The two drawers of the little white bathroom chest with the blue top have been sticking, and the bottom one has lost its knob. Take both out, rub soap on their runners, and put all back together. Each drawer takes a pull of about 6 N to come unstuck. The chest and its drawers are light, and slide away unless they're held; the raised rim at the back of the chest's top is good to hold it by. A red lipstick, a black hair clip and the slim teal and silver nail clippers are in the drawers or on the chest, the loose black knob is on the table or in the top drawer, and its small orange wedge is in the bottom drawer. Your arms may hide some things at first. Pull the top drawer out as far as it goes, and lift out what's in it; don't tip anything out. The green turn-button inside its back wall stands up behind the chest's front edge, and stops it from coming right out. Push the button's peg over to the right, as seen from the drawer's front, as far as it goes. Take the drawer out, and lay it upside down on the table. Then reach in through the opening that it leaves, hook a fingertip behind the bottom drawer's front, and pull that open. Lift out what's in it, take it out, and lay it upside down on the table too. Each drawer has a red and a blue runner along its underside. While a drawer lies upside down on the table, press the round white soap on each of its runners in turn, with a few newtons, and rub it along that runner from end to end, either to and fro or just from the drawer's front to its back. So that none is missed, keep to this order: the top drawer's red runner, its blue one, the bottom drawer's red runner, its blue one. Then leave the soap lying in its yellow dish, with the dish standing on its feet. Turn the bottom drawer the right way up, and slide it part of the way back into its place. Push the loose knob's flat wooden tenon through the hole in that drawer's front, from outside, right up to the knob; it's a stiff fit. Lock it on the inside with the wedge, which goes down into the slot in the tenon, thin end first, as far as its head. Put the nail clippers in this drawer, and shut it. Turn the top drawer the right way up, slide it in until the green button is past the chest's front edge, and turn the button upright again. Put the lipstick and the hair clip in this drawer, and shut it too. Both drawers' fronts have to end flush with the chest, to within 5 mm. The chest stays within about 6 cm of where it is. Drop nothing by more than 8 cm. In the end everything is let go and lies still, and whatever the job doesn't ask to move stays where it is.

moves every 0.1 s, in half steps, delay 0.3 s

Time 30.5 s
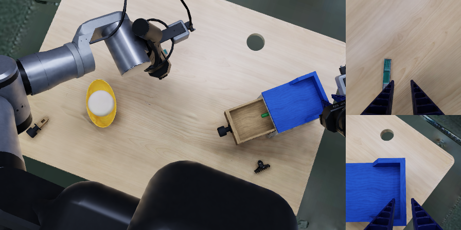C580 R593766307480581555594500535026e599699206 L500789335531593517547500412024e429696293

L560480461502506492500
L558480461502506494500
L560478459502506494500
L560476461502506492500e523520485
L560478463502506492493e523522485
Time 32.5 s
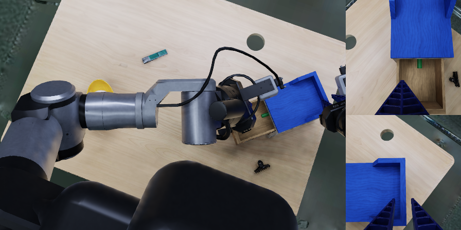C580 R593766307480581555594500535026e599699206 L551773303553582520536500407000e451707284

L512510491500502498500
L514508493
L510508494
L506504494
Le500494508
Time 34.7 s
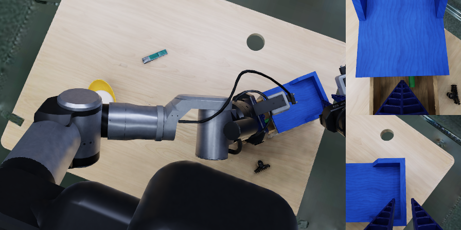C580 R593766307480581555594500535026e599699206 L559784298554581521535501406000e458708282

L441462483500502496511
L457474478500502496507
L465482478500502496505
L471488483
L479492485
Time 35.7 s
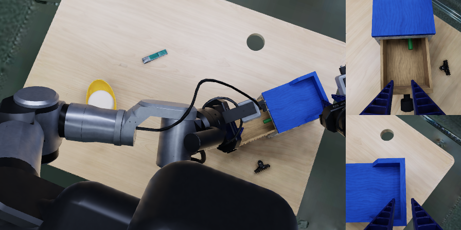C580 R593766307480581555594500535026e599699206 L542775293558579521534500406047e440708282

L498504496500500500540
L508508496500500500540
L506508498500500500534
L502502498500502498516
L500500500500502500506
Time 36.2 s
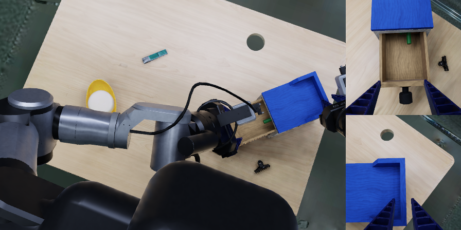C580 R593766307480581555594500535026e599699206 L541776292557579521534500406086e438709282

hold
hold
hold
hold
R496514508 L504504498502496500500
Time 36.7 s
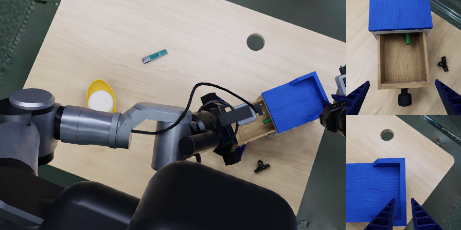C580 R593766307480581555594500535026e599700207 L541776292558579520533500406102e439709281

R493526514498498500500 L508506496502492500500
R493530516 L520524499
R495526518 L528542507
R498516510 L525542513
R500506502 L523534511
L516520509
L508510504
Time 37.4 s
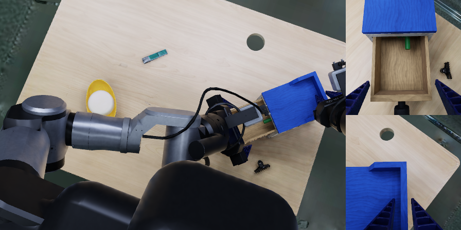C580 R591772311479581554593501536026e597701210 L547783293557579523537500407102e444711279

R500500500500500500493 L504504502500502498493
R500500500500500500493 L504500498500502498493
R500500500500500500486 L500500500500500500486
R500500500500500500488 L498500502500500500486
R500500500500500500490 L498500502500500500486
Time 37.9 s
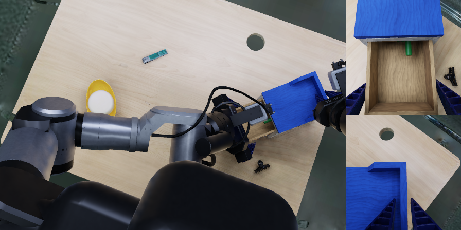C580 R592772311479581555593500536021e597701211 L549785293558578522536500407096e447711278

R500500500500500500493 L500500500500500500486
R500500500500500500494 L500500500500500500493
R500500500500500500495 L500500500500500500493
R500500500500500500495 L500500500500500500493
L488498495498500506490
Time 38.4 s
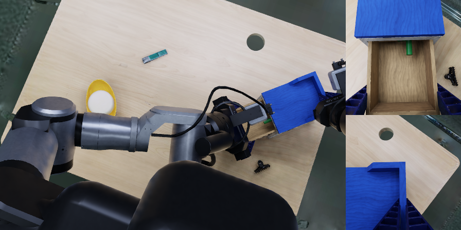C580 R592772311479581555593500535009e597701211 L549785294558579522536500407088e447711279

L476496493495500512490
L466496490498502508490
L463498488
L463500484
L465498484
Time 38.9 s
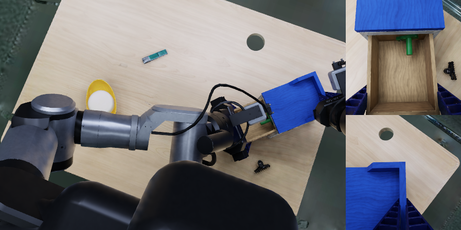C580 R592772311479581555593500535009e597701211 L545785293554582521536500407088e445711279

R500500500500500500518 L481498489
R500500500500500500518 L494498496
R500500500500500500512
hold
hold
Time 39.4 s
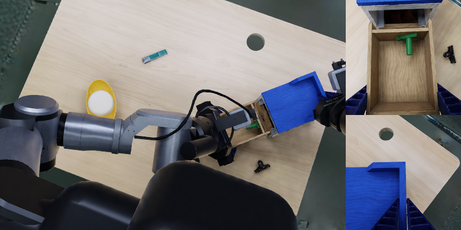C580 R592772311479581555593500535024e597701210 L538785290553582521535501406088e439710279

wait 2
R505474486 L496492502488494495490
R509448472 L492486504476488493490
R513450477 L494486510480490493490
R487472483497508514510 L496482510476490493490
R463484484495514528510 L492478510470488491490
R457486486494516532514 L489474517471486489490
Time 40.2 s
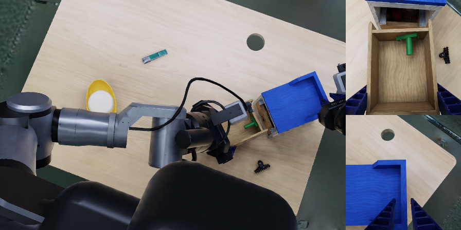C580 R593765307479581555593500536025e599700207 L536783290555582514540488409088e435708281

R457486486492518532510 L489476512468484490490
R459486486492518532514 L489478515468484490490
R457486486494516532510 L489478515469484488490
R459488486494516532513 L487480517471482489490e476492499
R457488486492518532509 L487480515471482489490e476498493
